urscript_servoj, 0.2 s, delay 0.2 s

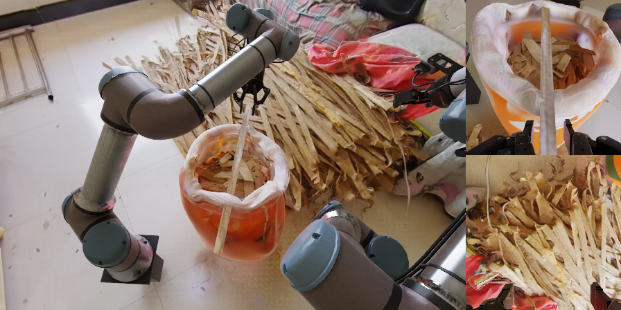R joints 46 -127 110 -95 -69 -42, 379 -442 745, 51 1 -86, -4 100 -1, 88. L joints 47 -49 44 -47 -112 -26, 463 11 586, -66 10 -74, 14 99 0, 38. Camera -150 50 1265, 53 0 -85, 5 -100 2
servoj([0.7959, -2.2137, 1.9195, -1.6617, -1.2084, -0.7317]) # right
rq_move(0) # right
servoj([0.8252, -0.8623, 0.7628, -0.8208, -1.9568, -0.4561]) # left
rq_move(144) # left

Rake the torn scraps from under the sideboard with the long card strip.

servoj([0.8250, -0.8722, 0.7992, -0.8398, -1.9648, -0.4495]) # left
